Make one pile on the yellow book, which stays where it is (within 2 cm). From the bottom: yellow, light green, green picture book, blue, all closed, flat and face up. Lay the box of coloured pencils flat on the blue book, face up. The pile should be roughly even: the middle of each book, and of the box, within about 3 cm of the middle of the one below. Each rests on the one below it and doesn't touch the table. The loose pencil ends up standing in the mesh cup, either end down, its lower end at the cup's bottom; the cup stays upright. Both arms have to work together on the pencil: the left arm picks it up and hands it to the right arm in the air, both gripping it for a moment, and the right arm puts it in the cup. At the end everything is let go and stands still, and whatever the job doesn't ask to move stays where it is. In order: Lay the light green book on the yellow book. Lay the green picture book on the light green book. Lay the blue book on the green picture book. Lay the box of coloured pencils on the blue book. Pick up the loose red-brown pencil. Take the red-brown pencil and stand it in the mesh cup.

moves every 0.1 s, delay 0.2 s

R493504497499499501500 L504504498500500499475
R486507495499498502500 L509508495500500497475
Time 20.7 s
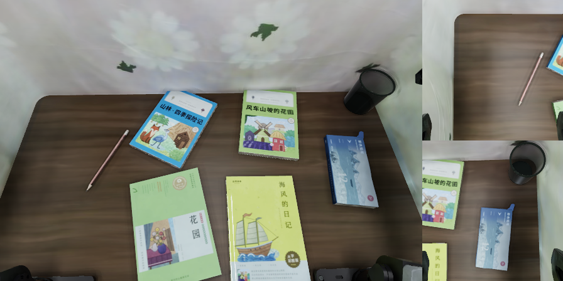C563 R587566309497588548600501504098 L406568301499589545600499504098

R475513491498497504500 L516513491500500495489
R468513487499497505500 L523513488501500493500
R468510487500498505500 L525511487502500492500
R467511487500499506500 L526512488502499491500
R466513488500500506500 L527514488502499491500
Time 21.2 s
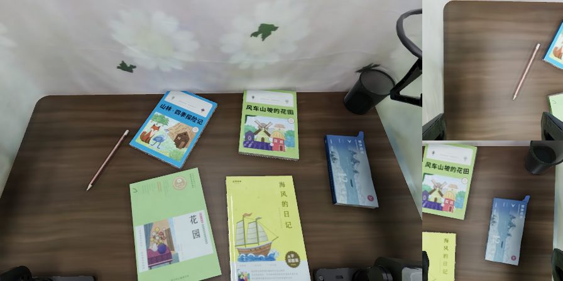C563 R578573305491590542599506510098 L411576298504591541600494504074

R464515487499500506500 L528516487501499490500
R477508492500501505500 L520509491501499492500
R477508492500502505500 L520509491501498492500
R472510491500500506500 L523511491502499491500
R466514487499499506500 L527516487501499490500
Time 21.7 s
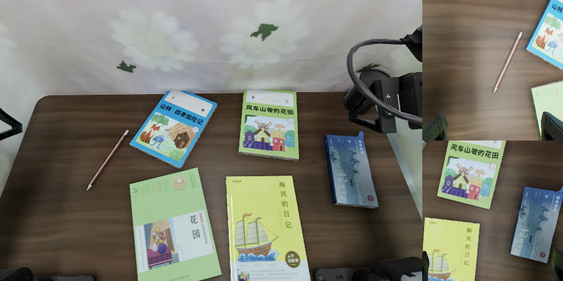C563 R565579301483591538598512514098 L419582293511591540599486504074

R477508491500501505500 L520509491501499492500
R477509491499501505500 L520509491501499492500
R472510490499501506500 L523512490501499492500
R466515487498499506500 L527516486500499490500
R477509491499501505500 L519509490500498492500
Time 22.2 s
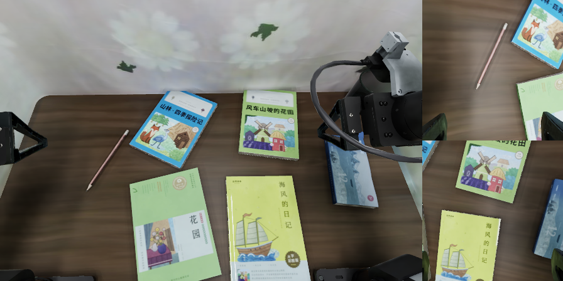C563 R552586296476591533596519519098 L427590289519590540597477504074

R477509491499501505500 L519510491500498492500
R472510491499501506500 L522513491500498491500
R466514487498499507500 L526517486499499490500
R478510491499501505500 L518510490499498492500
R477510491498501505500 L519510490499498492500
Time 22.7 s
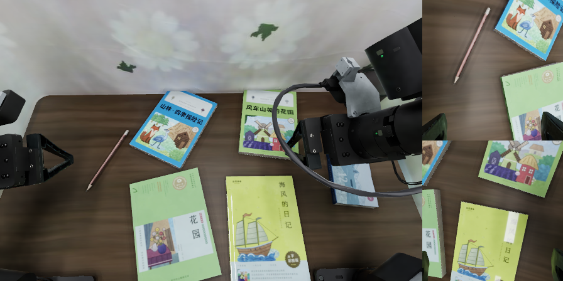C563 R540592291469591529594525523098 L436597284527588539595469504074

R471512490498500506500 L522512490500498491500
R465516487497499507500 L526517486499499490500
R477513490497500505500 L517511490499498492500
R476514490496500504500 L517511490498497492500
R470514490496499505500 L521513490499498491500
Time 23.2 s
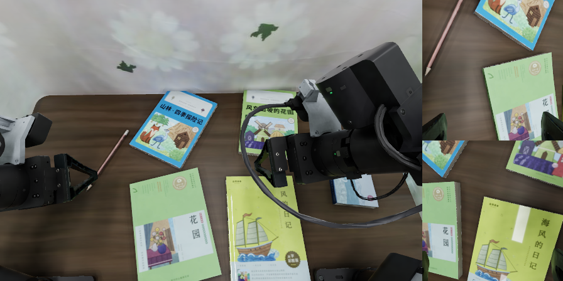C563 R530598287463589526592530525098 L443603280534586538592462504074

R464519487495498506500 L525517486498498490500
R476514489495500504500 L517511490498497493500
R476513488495500505500 L516512490498496493500
R470514488496499506500 L519514491499497492500
R464519485495497506500 L521519487498497492500
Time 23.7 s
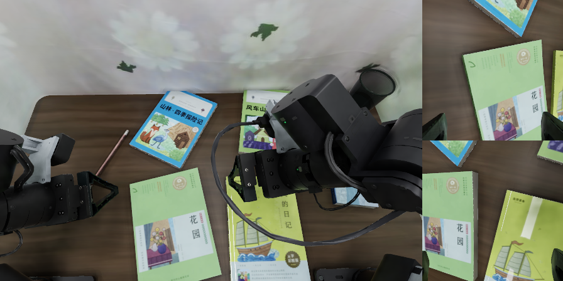C563 R518604283457588521589537527098 L452610276543583536588452504074

R476515488495499504500 L513512491498496495500
R476514488495499504500 L512512492498495495500
R470514488496498506500 L516514493499496493500
R464519484495497506500 L519519489498496492500
R477516487495498503500 L512513492498496495500
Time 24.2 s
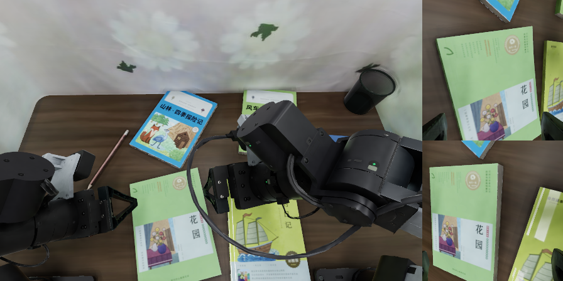C563 R505610279450585516585544530098 L461617271551579535583444504074

R479516487495499502500 L508513494497495497500
R476515489496499504500 L508513496498496498500
R475517488495498503500 L508516495497497499500
R482515489495498502500 L505514496497497500500
R487514492496499501500 L502512497497497502500
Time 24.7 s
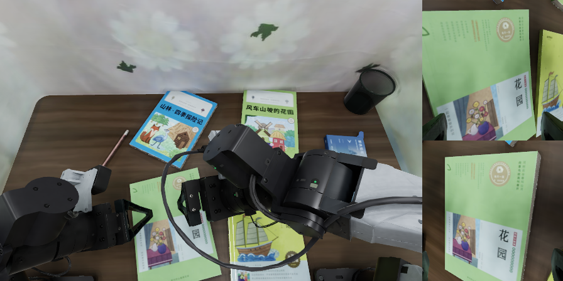C563 R495618275446584510582549531098 L466623267555577532580440506074

R491512493497499500500 L500511498497497503500
R494514494497500499500 L499510500497498504500
R494512495497500499500 L499509500498498503500
R494510496 L499507500499499502500
R495507496498499500500 L500504501
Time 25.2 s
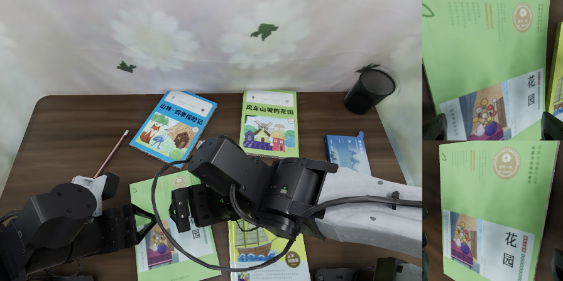C563 R492623273448585507582548529098 L466628266551581529582444511074

R496506496498499500500 L499505500499499502500
R497507497498499499500 L499506500499499503500
R497508497 L499506500499499503500
R497505498 L500503501
R496502498
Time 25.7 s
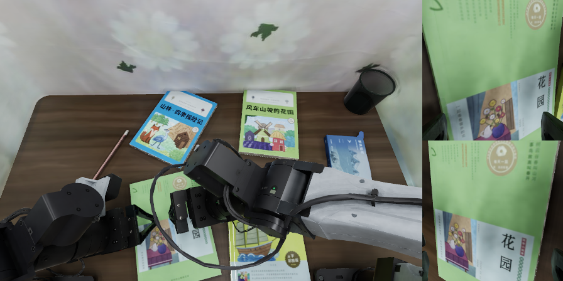C563 R491627272450586505584547528098 L466631265549583526584447513074

R497501498 L501499502
R497501497 L501499502
R497501497 L501499502
R497501497
R498501498
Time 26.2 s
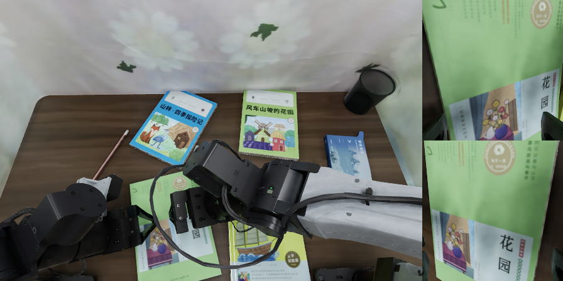C563 R491627272449586505583547529098 L466631265548583527584447513074

R499501499
hold
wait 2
R499503500499500499500 L501501498499500500500
R498506500499500498500 L502502496498500501500
R497506500 L503502496
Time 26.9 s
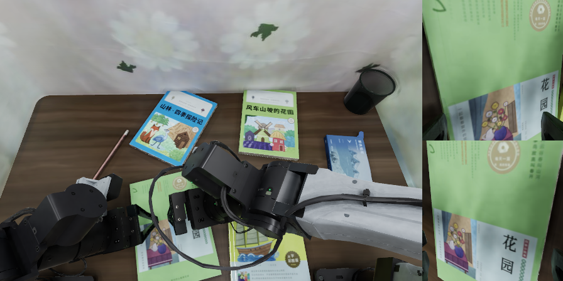C563 R491627272449586504583548529098 L466631265548583527584447513074

R497504500500500499500 L502503497497499502500
R497503501500500499500 L501503499498498502500
R497504502 L501502499
R497504502500501499500 L501500500499499501500
R498503502500501499500 L500501500
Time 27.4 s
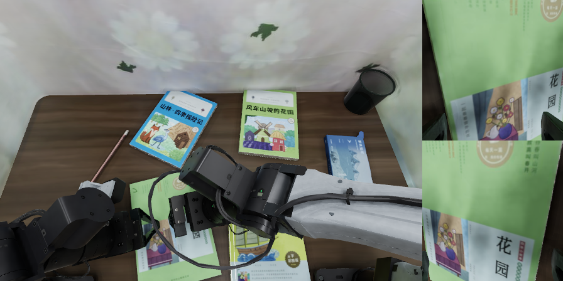C563 R491631271453588502585545528098 L466634263545586524586451516074

R499504502500500498500 L500502500498500501500
R499504502 L500502500498500502500
R499503502500500499500 L500502500
R499503502500500499500 L500502500498500501500
R499504502500500498500 L499503500498500502500
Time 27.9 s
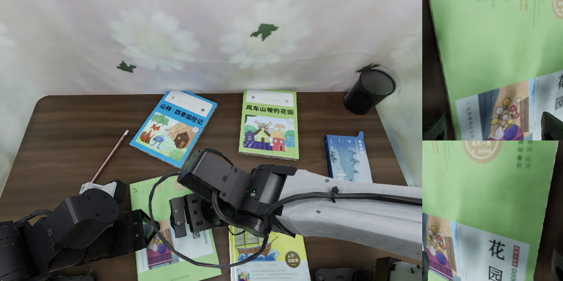C563 R491634270455589500586543527098 L465636263542588522587454517074

R499505502 L499505499498500503500
R498501503 L500502500
R498501502501500499500 L500502500498500501500
R499503502 L499503500498500502500
R499505502500500498500 L498505499497500503500
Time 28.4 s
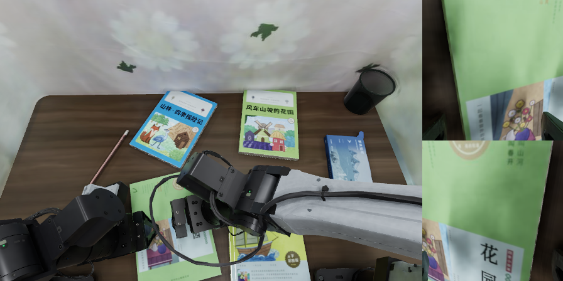C563 R492637270457590499587542527098 L464638262539590520589458518074

R499505502 L499503500
R500500500500500500500 L500500500500500500500
hold
R500499500 L499499500
R501498500
R501498500 L498499499
R501497500 L498499499
R502496500
R501496500
R501502500499500499471 L498504499499500502471
R501509499498500498471 L499508499498500503471
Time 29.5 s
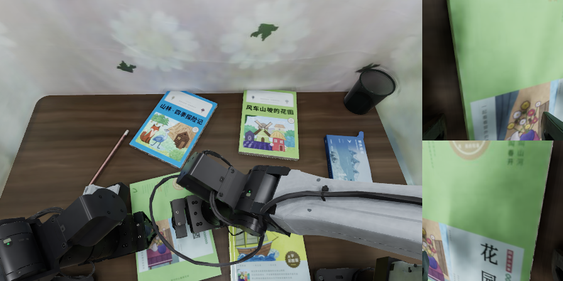C563 R492637270457590499587542527098 L464639262538591519589459519074

R497508498498499499487 L503506500498500501486
R492503498 L508501502
R487497497498498503500 L512495503500501497500
R483493495498497504500 L515492503500501495500
R478487493498496507500 L519486504501502492500
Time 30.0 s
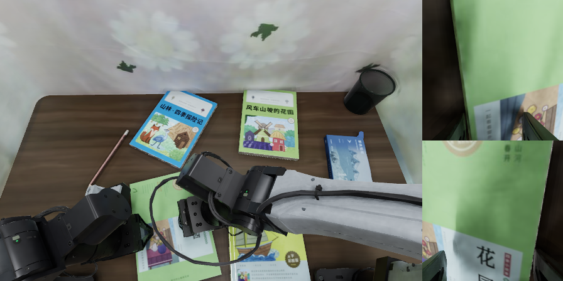C563 R492638270458591498587541526070 L464640262536592518590461519045

R473481491497495510500 L523482505502503490500
R470472490498494512500 L526475507503503488500
R467464489498493514500 L530467509504503486500
R466457490498493515500 L530461509505503485500
R466451490499493517500 L531456510506503483500
R466445492500494518500 L533453511507503483500
R466440493500494519500 L533452512506503483500
R466440493500494519500 L533452512506503484500
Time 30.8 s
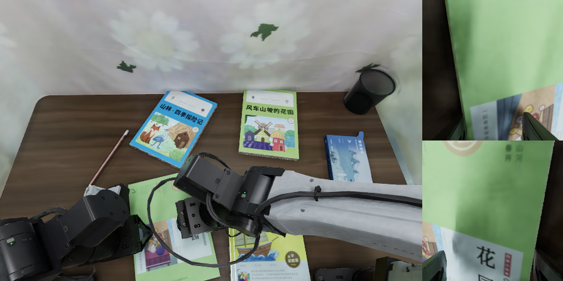C563 R491637269458591497587541526070 L464639261537591518590460518045

R465441494500493519500 L532453512506503484500
R465442494500493519500 L532454512506502484500
R466442494500493519500 L533455512505502484500
R466444494500493519500 L533457512505502484500
R465447494500493519500 L532459512505502484500
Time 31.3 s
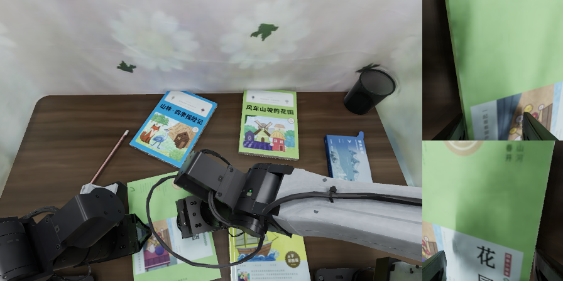C563 R492633269458591498587542526070 L464635261538591518590459518045

R465449494500493519500 L532461511505502484500
R465449494500493519500 L532461511505503484500
R465449494500493519500 L532461511505503484500
R465449494500493519500 L532461511505503484500
R465449494500493519500 L532461511506503484500
R465449494500493519500 L532462511505503484500
R474454493499494517500 L535465511504503486500
R483459491499495515500 L539469511502503488500
R490460493499496516500 L546469512503504488500
R495463494499497516500 L551467513504504486500
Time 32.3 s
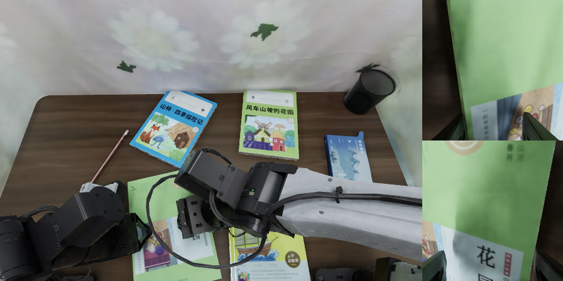C563 R492632269458591498587541526070 L465635261536592517590461518045

R499467495498497514500 L554464513505504485500
R498469495498497514500 L554464513504504485500
R498470494499496514500 L555464512504505485500
R499470494499496514500 L557464512504505484500
R500470494499496514500 L557464511504505484500
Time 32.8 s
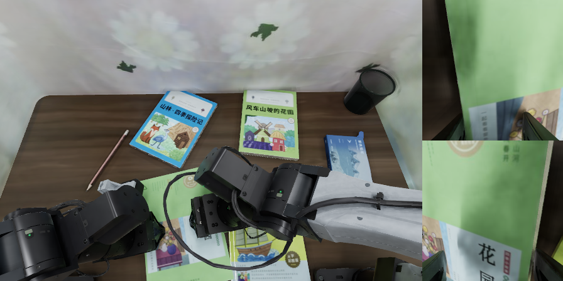C563 R500630269456590500588543522070 L473635262535592515591462515045

R500471494499496514500 L558464511504505484500
R500471494499495514500 L558463510504505484500
R499472494499495514500 L558464510503505484500
R499472495499495514500 L559464510503505484500
R500473494499495514500 L559464509503506484500
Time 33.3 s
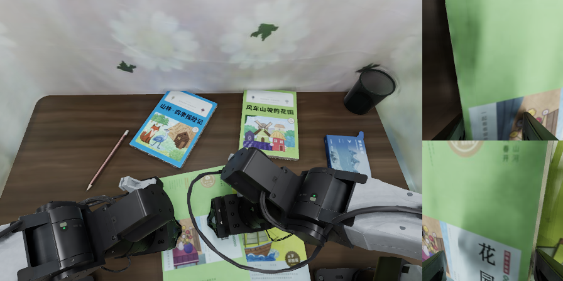C563 R509629269455589502588543519070 L481635263536592515592462512045

R500473494500495514500 L560464508503506484500
R500473494500495514500 L560463508503506484500
R500474495500495513500 L560464508503506484500
R499475495500495513500 L560464507503506484500
R499476495500495514500 L560464507503506484500
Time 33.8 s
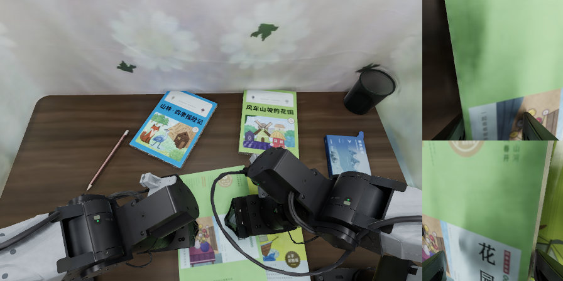C563 R518629269455589504588544516070 L490634264536592513592463508045

R500476495500495514500 L561464506502507483500
R500475496500495514500 L561464506502507483500
R500476495500495514500 L561464505502507483500
R499477495500494514500 L561464503502508484500
R500478494500494514500 L561464502502508484500
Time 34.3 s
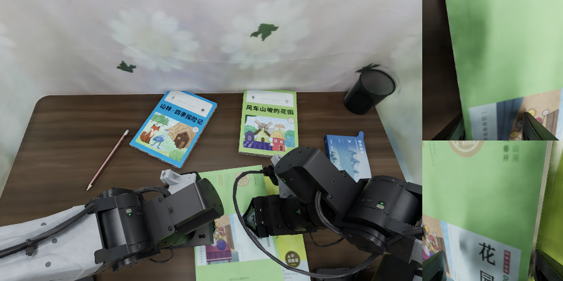C563 R527629269455589506589544513070 L499634265537592512593462506045

R499479494500494514500 L561465502501508484500
R499479494500494514500 L560465502501509484500
R498482495500494514500 L559467502501509484500
R498484494500494514500 L559468500501509484500
R496486493499494514500 L557471499501509484500
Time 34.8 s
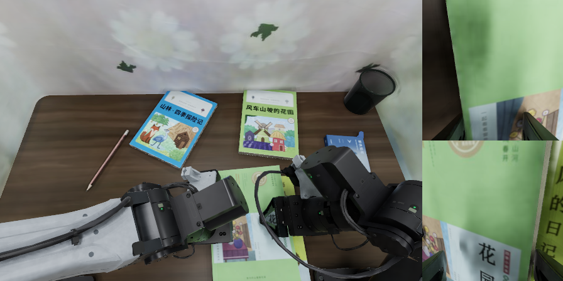C563 R536629269456589509589544509070 L507635266537592511593462502045

R495488494499494514500 L556472498500509484500
R491490494499494513500 L550476498500508484500
R488492495499494513500 L545479497500507485500
R484488495499494513500 L541476497500506485500
R482488496499494513500 L537477497500506486500
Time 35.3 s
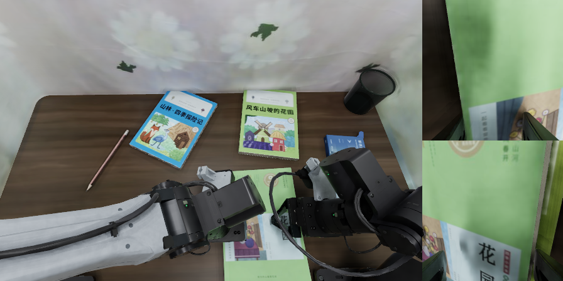C563 R541633268456589508590544507070 L513638266537592510593462499045

R481488497499494513500 L535478497500506486500
R481489496499494512500 L534481497500505487500
R481489496499494512500 L532483496499505487500
R481489496498494512500 L531485496499505488500
R481490496498494512500 L530488496499505488500
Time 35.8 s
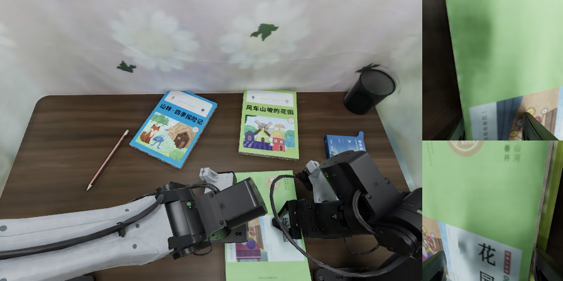C563 R542634268456590508590543506070 L513638266538592510593462499045

R481490495498494512500 L529490495499505489500
R481488495498494513500 L528490495499505489500
R481488495498494513500 L528490495499505489500
R481488495498494513500 L528490495499505489500
R481488495498494513500 L528490495499505489500
R480488495498494513500 L528490495499505489500
R480488495498494513500 L528490495499505489500
R481488495498494513500 L528490495499505489500
R481488495499494513500 L528490495499505489500
R482487497500495511513 L525490495499505490514
R484486498501496510513 L522489496499504491514
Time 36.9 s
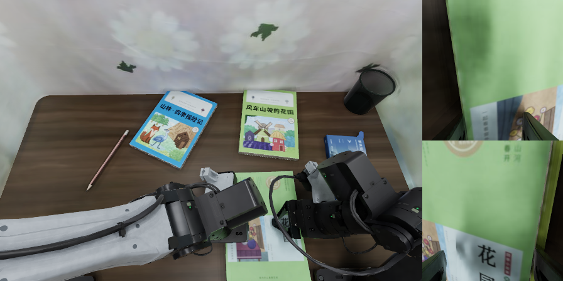C563 R542636268457590507590543506070 L514638266538592510592462499045

R490485502503497507506 L513489497500503494506
R496484505505499503500 L505488499500502496500
R500483507505500501500 L501487500501501497500
R504483508505500499500 L496487501501501499500
R505484508504501498500 L495486500
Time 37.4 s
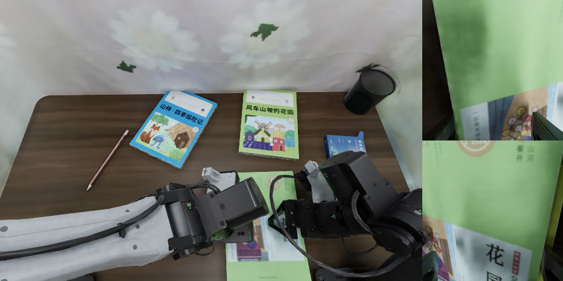C563 R541634268454588508589545507083 L515638266541591510591459498058

R505485508505500499500 L496488501500501499500
R506478515505501499500 L499482515502500499500
R507471521504501499500 L500474527504500499500
R506472533507501500500 L509468541508501496500
R506478540508500500500 L517465550511501493500
